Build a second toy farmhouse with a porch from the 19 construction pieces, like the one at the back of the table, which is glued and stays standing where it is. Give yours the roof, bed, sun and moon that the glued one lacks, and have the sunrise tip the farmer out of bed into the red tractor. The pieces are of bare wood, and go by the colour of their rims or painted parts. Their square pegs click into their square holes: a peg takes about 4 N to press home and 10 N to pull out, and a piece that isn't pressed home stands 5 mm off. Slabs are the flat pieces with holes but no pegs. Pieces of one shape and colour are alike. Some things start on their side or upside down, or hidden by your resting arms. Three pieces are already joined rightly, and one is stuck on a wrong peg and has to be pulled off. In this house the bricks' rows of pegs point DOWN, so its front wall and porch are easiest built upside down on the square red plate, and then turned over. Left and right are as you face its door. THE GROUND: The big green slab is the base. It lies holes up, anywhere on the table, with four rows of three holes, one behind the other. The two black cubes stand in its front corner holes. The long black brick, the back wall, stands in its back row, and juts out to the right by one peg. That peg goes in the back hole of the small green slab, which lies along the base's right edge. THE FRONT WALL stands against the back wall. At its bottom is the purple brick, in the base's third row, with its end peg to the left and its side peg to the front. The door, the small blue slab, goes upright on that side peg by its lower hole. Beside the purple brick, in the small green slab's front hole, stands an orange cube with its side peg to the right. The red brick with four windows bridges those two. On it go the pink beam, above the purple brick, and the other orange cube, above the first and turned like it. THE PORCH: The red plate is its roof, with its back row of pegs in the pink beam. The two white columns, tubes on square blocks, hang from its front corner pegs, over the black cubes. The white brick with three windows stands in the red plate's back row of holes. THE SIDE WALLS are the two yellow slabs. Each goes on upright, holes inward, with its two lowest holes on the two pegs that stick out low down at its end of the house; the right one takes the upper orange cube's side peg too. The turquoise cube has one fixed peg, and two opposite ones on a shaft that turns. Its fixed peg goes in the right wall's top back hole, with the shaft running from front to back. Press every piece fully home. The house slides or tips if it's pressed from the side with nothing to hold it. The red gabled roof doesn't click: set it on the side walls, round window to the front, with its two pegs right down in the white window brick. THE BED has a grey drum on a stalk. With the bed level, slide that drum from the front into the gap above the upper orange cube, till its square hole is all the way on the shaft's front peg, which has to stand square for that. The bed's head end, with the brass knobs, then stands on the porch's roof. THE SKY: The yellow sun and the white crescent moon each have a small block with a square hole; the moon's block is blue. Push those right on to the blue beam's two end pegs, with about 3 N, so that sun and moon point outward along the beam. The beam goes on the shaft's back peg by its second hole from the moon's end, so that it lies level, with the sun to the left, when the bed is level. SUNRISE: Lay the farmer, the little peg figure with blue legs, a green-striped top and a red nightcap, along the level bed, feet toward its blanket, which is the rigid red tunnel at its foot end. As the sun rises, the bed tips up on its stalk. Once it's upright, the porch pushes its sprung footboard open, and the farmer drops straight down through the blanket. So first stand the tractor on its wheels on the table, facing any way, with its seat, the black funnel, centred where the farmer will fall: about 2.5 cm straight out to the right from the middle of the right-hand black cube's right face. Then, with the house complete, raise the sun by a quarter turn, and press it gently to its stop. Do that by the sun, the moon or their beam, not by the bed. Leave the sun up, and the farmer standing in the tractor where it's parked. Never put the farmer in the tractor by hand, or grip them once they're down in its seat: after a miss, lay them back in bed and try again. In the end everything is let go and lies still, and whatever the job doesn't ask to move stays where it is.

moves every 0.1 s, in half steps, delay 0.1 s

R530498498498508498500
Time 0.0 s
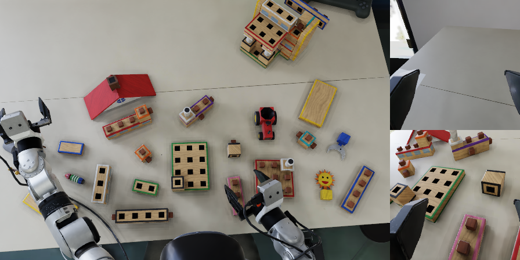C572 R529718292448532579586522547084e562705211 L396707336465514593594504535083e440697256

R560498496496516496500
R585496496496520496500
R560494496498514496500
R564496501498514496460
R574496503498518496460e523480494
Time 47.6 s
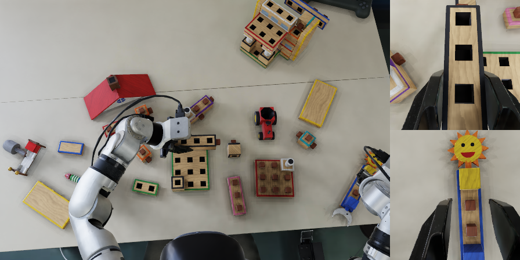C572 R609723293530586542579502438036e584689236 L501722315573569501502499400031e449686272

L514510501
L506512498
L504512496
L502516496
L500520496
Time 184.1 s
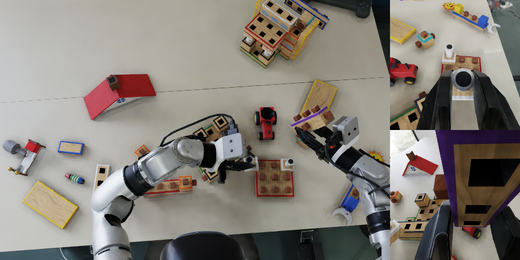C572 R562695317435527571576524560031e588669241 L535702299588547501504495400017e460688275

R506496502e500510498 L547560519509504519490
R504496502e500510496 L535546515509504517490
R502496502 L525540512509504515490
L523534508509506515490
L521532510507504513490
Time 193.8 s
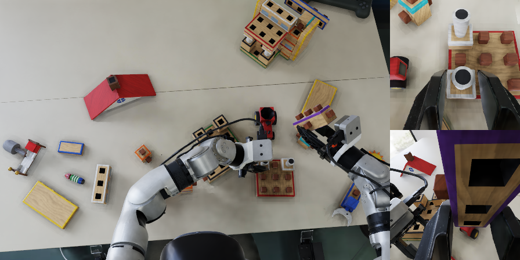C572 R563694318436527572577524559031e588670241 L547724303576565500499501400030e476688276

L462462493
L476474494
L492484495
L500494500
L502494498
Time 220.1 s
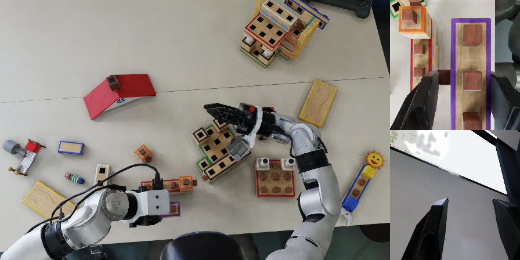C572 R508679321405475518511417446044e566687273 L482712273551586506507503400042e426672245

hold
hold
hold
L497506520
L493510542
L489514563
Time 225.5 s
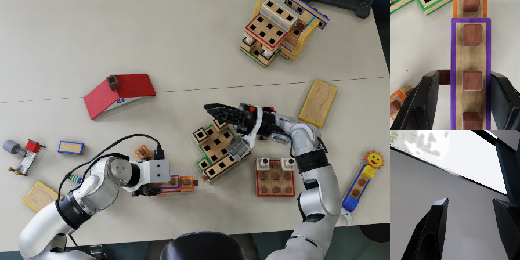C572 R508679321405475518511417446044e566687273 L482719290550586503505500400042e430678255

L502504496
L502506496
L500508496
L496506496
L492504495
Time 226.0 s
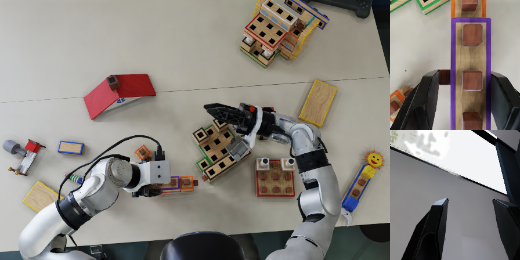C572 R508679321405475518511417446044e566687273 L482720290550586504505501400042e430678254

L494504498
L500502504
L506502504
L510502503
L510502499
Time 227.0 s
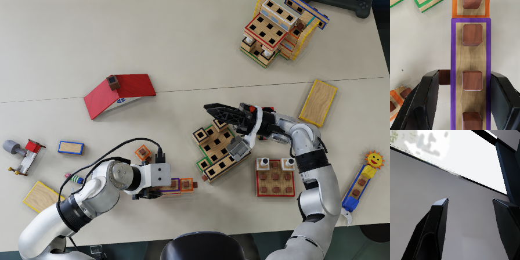C572 R508679321405475518511417446044e566687273 L482721288549587504505501400042e430679254

L492498501
L494500506
L504502506
L510506507
L508512503
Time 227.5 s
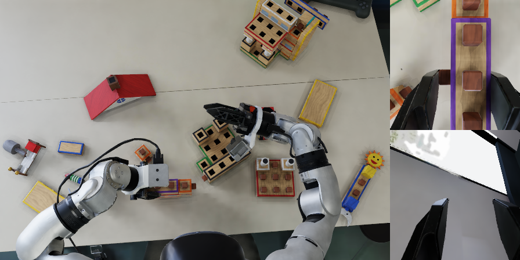C572 R508679321405475518511417446044e566687273 L482721288550586502504501400042e429678253

L502516498496498502490
L496518496496496502490
L494524494492496503490
L493528491492496503490
L491534489490494505490
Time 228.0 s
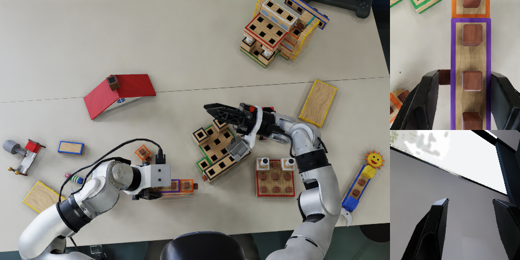C572 R508679321405475518511417446044e566687273 L482722288550586502503500400042e430679254

L489534487488494505490
L489534485486494505490
L489532485488494505490
L489530485488492505490
L496512496496496502490
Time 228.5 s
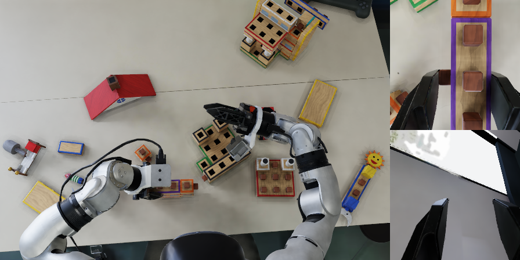C572 R508679321405475518511417446044e566687273 L482722288550586502503500400042e430680254

L506494506504500498490
L504496506
L502500506
L500502506
L500502506
L500502506
L498502506
L500502506
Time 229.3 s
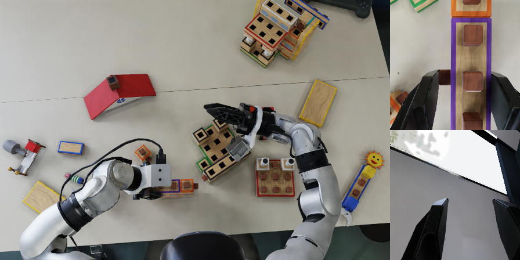C572 R508679321405475518511417446044e566687273 L482722288550587502503500400042e430680254

L500502504
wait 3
L500500498
hold
L500500498500500500514
L498500498500500500514
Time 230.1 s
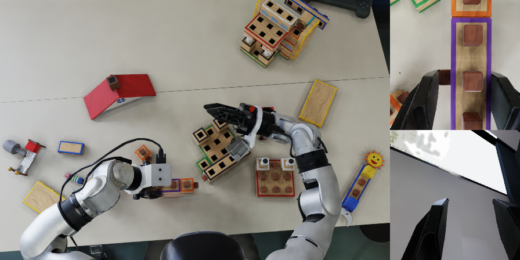C572 R508679321405475518511417446044e566687273 L482723289550587503504501400045e430680254

L500500496500500500510
L500498496
hold
hold
hold
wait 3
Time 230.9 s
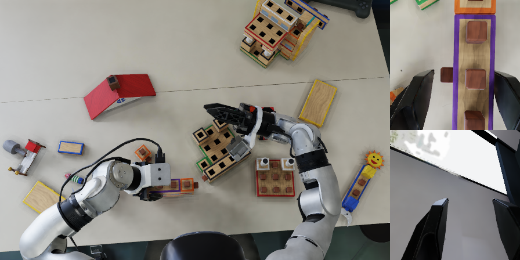C572 R508679321405475518511417446044e566687273 L482723289550587504505501400054e430679254

hold
L490482499
L480464499
L476452496
L478448496
L488466497
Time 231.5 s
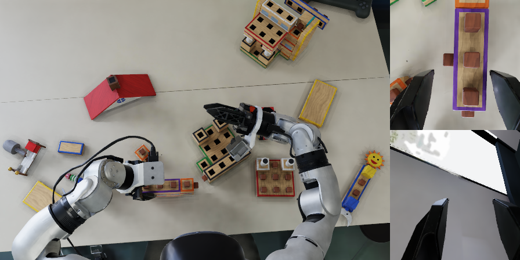C572 R508679321405475518511417446044e566687273 L477716289549587504506502400054e428676252

L498484500
L504496500
hold
hold
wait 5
R512506477494502500500 L482484505502484498500
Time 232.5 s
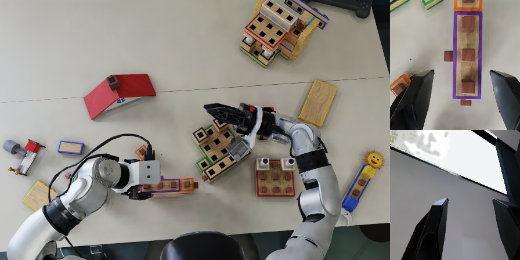C572 R508679321405475518511417446044e567687272 L477714289550587504505502400055e427673249

R523512454486504497500 L463466507504468494500
R517504455474506496508 L447460510505458492528
R502490468468506498508 L447462510507458490528
R497492480462506497505 L441470514507458490516
R497500482458506495500 L436474519509456491500
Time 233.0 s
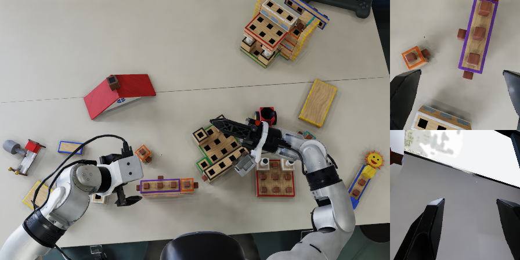C572 R511682314405484526505408461051e573689265 L467709289550585518529503404081e425667242

R497504484458508495500 L430482525511456489500
R497504484456510495500 L426484529513456489500
R495508482456510493500 L427488533515456489500
R495512482454508493500 L429488541517456487500
R493514481454508493500 L423510534513452487500
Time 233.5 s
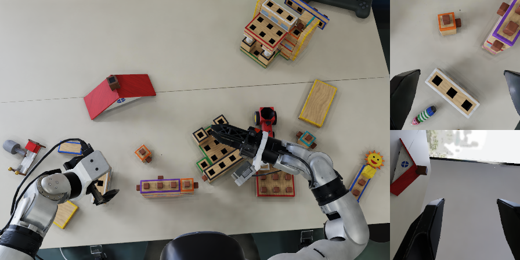C572 R511684310407502536496400495052e578687259 L451706294545580540561505421082e428651233

R493518481454510493500 L412524528507450490500
R495512488470506496500 L435520515504466496500
R497514488470506496500 L437524515502466496500
R497518488464508493500 L430530519502462496500
R497514490470508494500 L441526514502468496500
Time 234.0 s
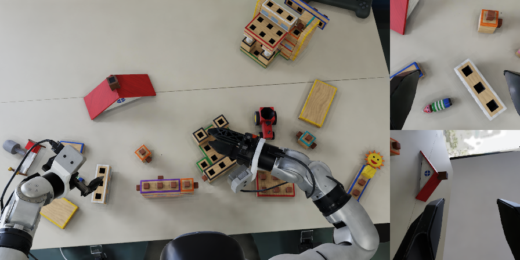C572 R510686307409516538492403521052e581685257 L438711299537574556581504441082e427654233

R495516488468508494500 L437534513500466498500
R495522486463508491500 L434540519502462498500
R493526481457510491500 L428552525502452496500
R493526481455510491500 L428548529504452498500
R493526481455510489500 L438552529504452496500
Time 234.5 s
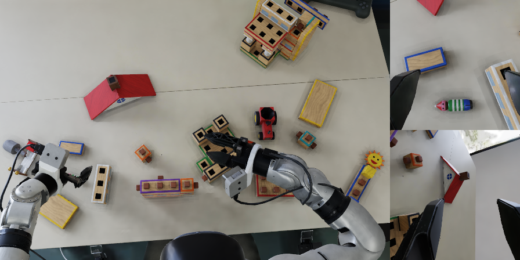C572 R508689304412529537489411544052e582682256 L429719304526571565593500463082e424663234

R493528481455510489500 L442554530504452498500
R491530481455510489500 L459540513500468500500
R493532481453510488500 L472522500496484504500
R491532481453510488500 L480506495496494506500
R491534479453510488500 L488504495
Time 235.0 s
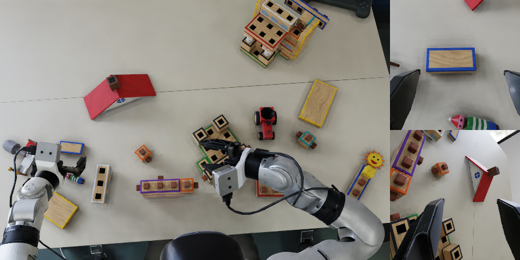C572 R505694299417549529486434573052e580680261 L422726309512569571599498485082e424673236

R491536481453510488500 L490504493
R493536481453512488500 L490504493
R491536483453512488500 L492504495
R493534483455512487500 L492502495
R493534485455510487500 L494502498
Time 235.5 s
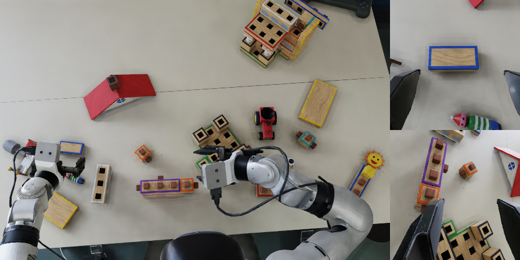C572 R502699295422561516487460591052e576680267 L421727309511570571599499486082e424673236

R495536486453512486500
R493536487453512488500
R493536487455512489500
R489538491471510492500
R486540493484506495500
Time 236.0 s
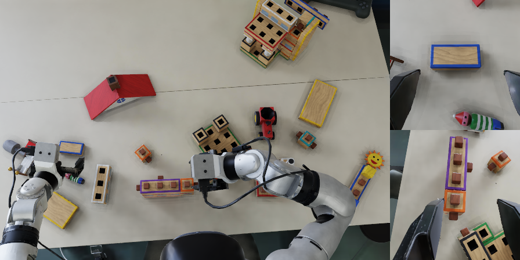C572 R500707290429570498492495600052e570682273 L421727309510570571599499487082e424673236

R486538495494504498500
R488534497
R490526499
R492520501500502498500
R492518501
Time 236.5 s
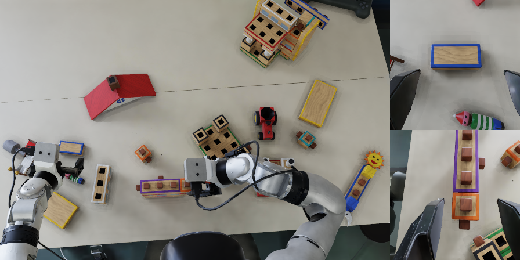C572 R497713288430571496493499600052e567686273 L420727308510570570599499486082e424673236

R492518499e488520497
R492518501e490520495
R494516502500502500500
R496506506
R498506504
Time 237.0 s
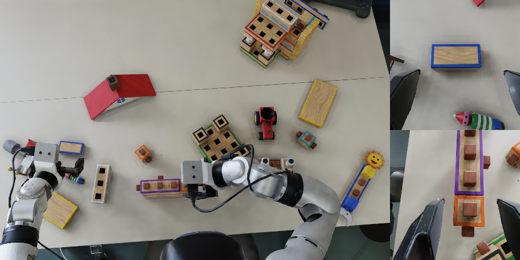C572 R496716287430571495493500600052e565688273 L420727308510570570599499486082e424673236

R498504504
R498502502
hold
hold
hold
hold
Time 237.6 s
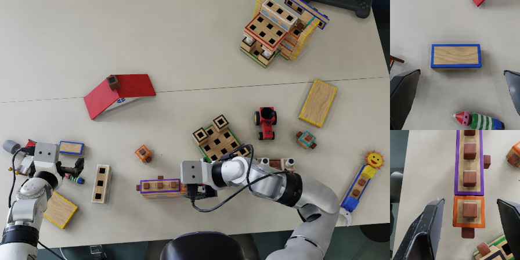C572 R495716287430571495493500600052e565689273 L420727308510570570599499486082e424673236

hold
hold
R490514499500502500500 L495512512506498500500
R482526499 L492524523510498501500
R484524501502504498500 L490520521508498503500
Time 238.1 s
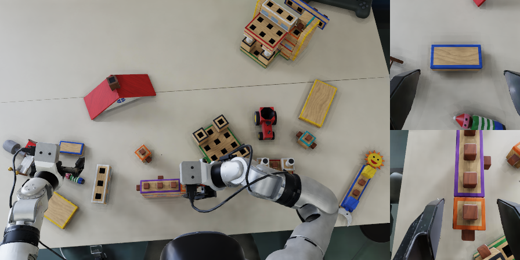C572 R494718287429571495494500600052e564690273 L421729310510568572599498487082e424675237

R486522503 L493516520
R484520501 L497514520
R484524499 L501518518
R488520501 L495516512
R488516501 L497514510
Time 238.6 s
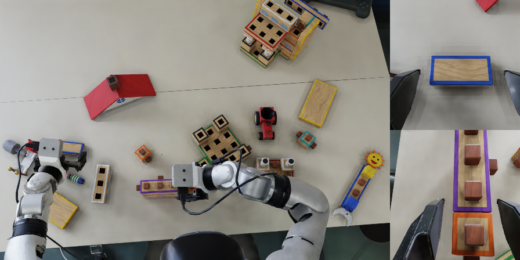C572 R490722287430571497495499600052e561693273 L420733315509567574599500488082e426681240

R488514501 L499512512
R492510499 L499508508
R494510500 L499508508
R492510499 L501508510
R492508499 L503506508
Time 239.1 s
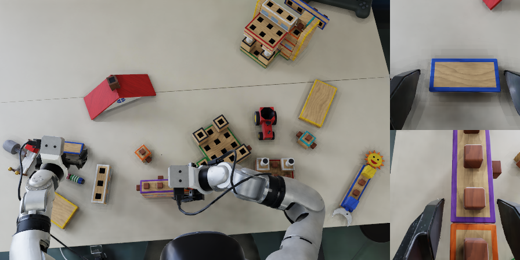C572 R488724287430571497495499600052e559694273 L420735316509567574599500488082e427683242

R496506500500500500466 L502502504
R498502500500498500466
R498500500500498500479
R500500500500500500487 L502498502
R500500500500500500487
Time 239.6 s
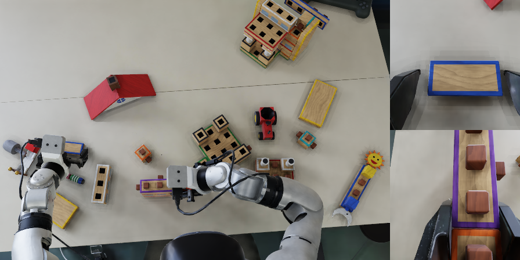C572 R488725287430571497495499600031e559694273 L420735317509567574599501488082e427684243

R500500500500500500487
hold
hold
L502498500500500500467
L502500500500500500467
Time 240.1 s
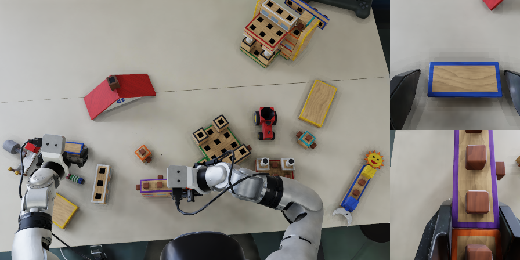C572 R488725287430571497495499600031e559694273 L420735317509567573599500488070e427684243

L500500500500500500479
L498500500500500500487
L500498500502500500487
L500498500502500500487
hold
hold
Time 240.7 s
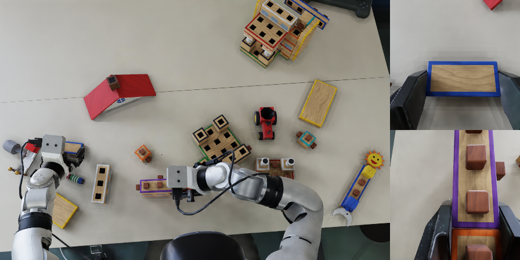C572 R488725287430571497495499600031e559694273 L420735317509567574599501488063e427684243

hold
hold
R500474500 L498474498
R500448500 L498448496
R486426505511500513490 L506456498
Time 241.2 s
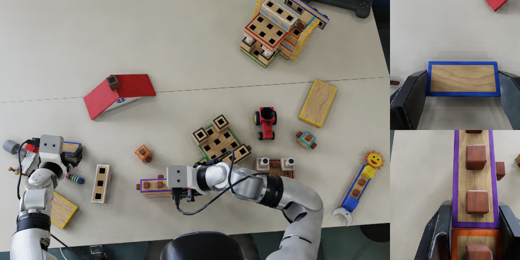C572 R488724287431572497496499600031e558694274 L418733317507567574599502489063e427683243

R469416510522500528490 L516482501
R463416513530500534490 L512498501
R465414517531498536490 L508498503
R471414518534496535490 L506498502
R474412522538496533490 L504498500
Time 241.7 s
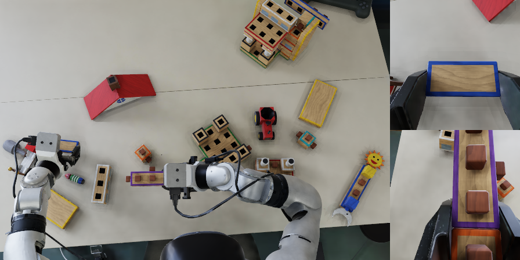C572 R483709290420559508497482598031e558692275 L419729316507567574599502488063e426680242

R480414521540496529490 L506498502
R482414521542494529490 L504498502
R489414519544492525490
R491418517544492523490
R493422514545490519490
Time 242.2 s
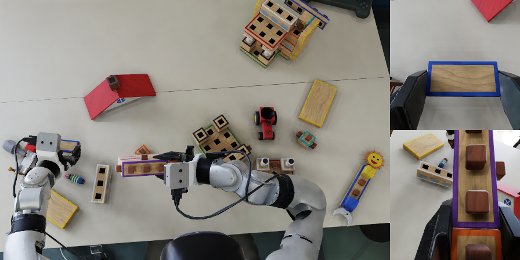C572 R480692295410538520500453588031e560690275 L419729317508567574599501488063e426680242

R495428512547488517490
R499436510547488512490
R499444510548488508490
R501454508546486503490
R503460510546486501490
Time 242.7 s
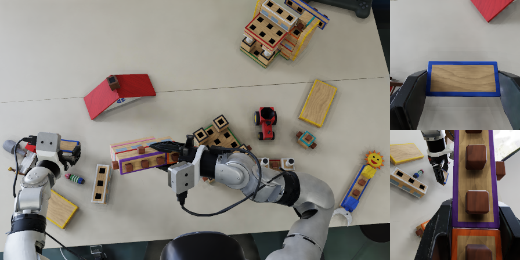C572 R480681298406524523498427569031e563686276 L419729317508567574599501488063e426680242

R503470510546486497490
R503478510546486495490
R505488510547486491490
R505494510545486489490
R507502513543486485490
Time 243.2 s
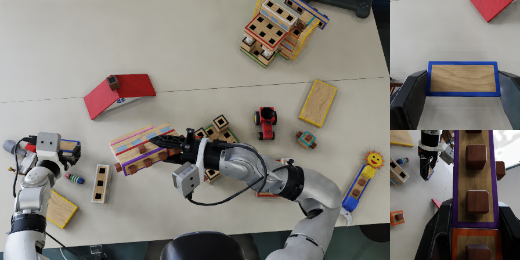C572 R481678300405522520488410542031e565683276 L419729317508567574599501488063e426680242

R507508515541486483490
R511518519540486479490
R510524521540486479490
R512532523538486475490
R514538525536486473490
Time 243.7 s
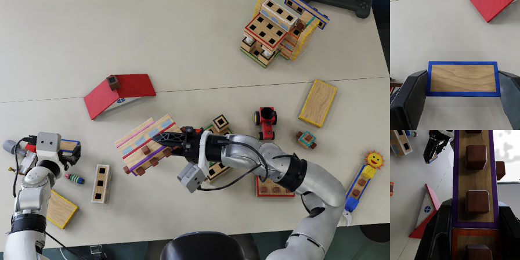C572 R483682303406530518473405515031e566680276 L419729317508567574599501488063e426679241

R516540525532488474490 L518474495504510494490
R518540527528490474490 L537450491509522489490
R514528523522492480490 L543446491509524487490
R514524521519492483490 L549444492511524487490
R514526521517492483490 L557444488511524487490
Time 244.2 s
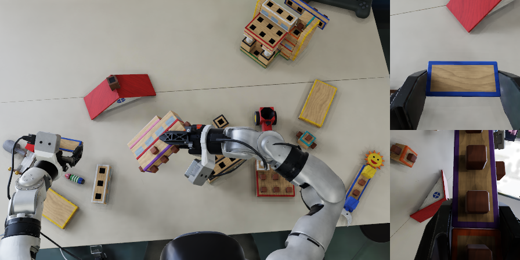C572 R486692308412544517454412492031e564678278 L424722315519564575598496478063e425675239

R514528523517492481490 L563438487511526485490
R509516517513496487490 L549452494509518489490
R503502510508498497490 L549458492509516489490
R498490504 L555454488509518489490
R498488504 L567446485511522487490
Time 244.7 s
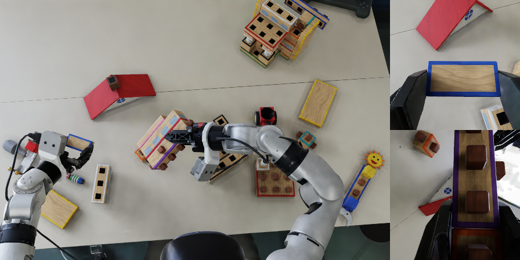C572 R489698311416552517445418482031e563677279 L435711313537556575592490463063e424669236

R498488504 L551456492509516491490
R498488504 L553460492509516491490
R498488504 L561458490509518489490
R498488504 L571450485509522487490
R498490504 L553464490507516488490
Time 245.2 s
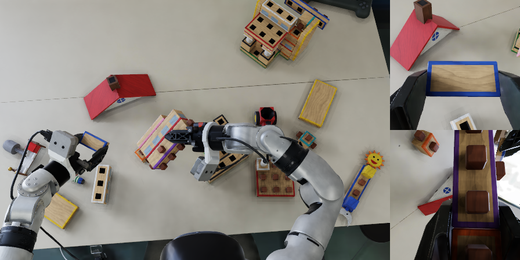C572 R489697311416552518446418482031e563677279 L448701311551547572585486449063e424663234

R498494502 L555466490507516488490
L561466488509518489490
L575460486509522487490
L555470490507516490490
L555476492507518488490
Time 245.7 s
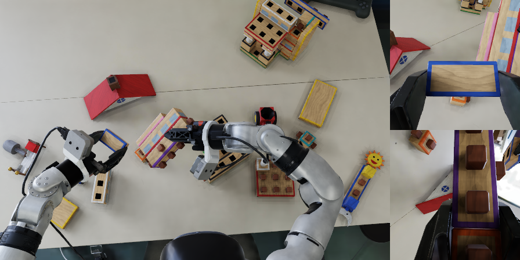C572 R488696311416551518446418482031e563677279 L461693309564538567576483437063e424662234

L555482492507518488490
L557482490507520488490
L547490489504518494490
L539498491504516494490
L533506492502514494490
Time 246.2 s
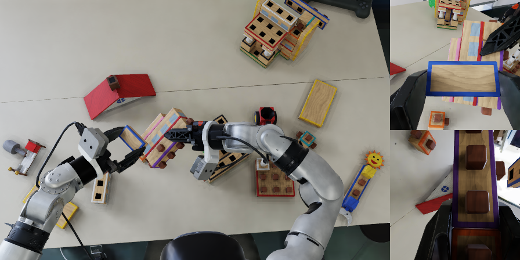C572 R488696311416551518446418482031e563677279 L471688308574528561566481428063e424667236

L527508494502512496490
L522506496502510496490
L518508497502508498490e501528510
L518508497502508496490
L516504499502508498490
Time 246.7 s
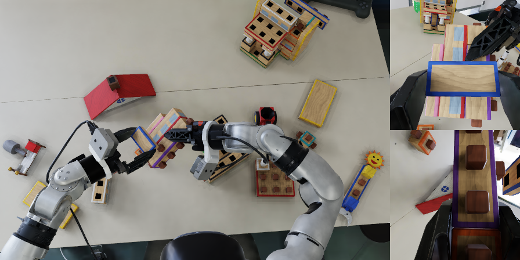C572 R488696311416551518446418482031e563677279 L477688307580523555559480422063e424672238

L512502499502508498490
L508502499
L502508500
L500506500
L500506500
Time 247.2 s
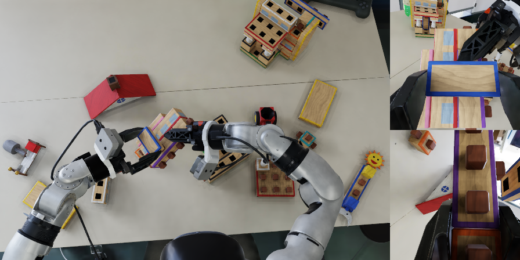C572 R488696311416551518446418482031e563677279 L480688307583521551555481419063e425675240

L500506500
L500506500
L500504500
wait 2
L498506504504496498490
L498510506506494496490
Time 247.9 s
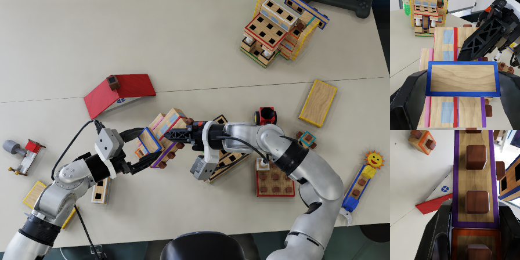C572 R488696311416551518446418482031e563677279 L480688307583521551555480419063e425675240

L500508504506496498490
L502504504
L504504502
L504504502
hold
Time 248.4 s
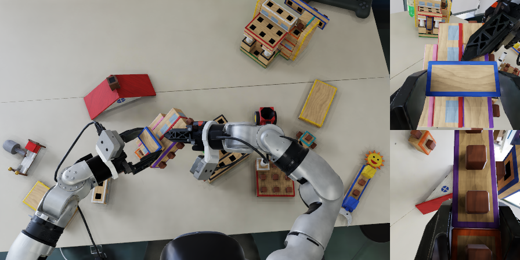C572 R488696311416551518446418482031e563677279 L479690308582519554557482420063e425677240

hold
hold
L502496500
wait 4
L502500498502502496490
L506502498502502494490
L506504498
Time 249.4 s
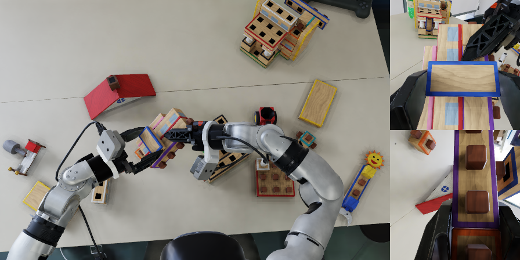C572 R488696311416551518446418482031e563677279 L480690308583517554556482419063e425678240

L502506498
L500508500
L500508500
L498510502
L496508502
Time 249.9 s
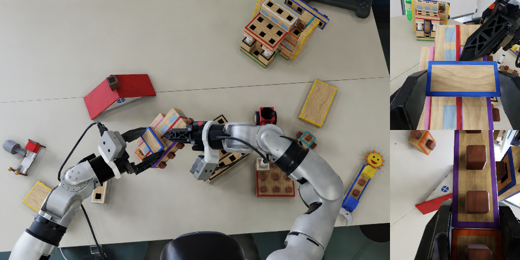C572 R488696311416551518446418482031e563677279 L481691308583516553555482419063e425679240

L500506500
L506502500
L506502494
L507504488
L503508486
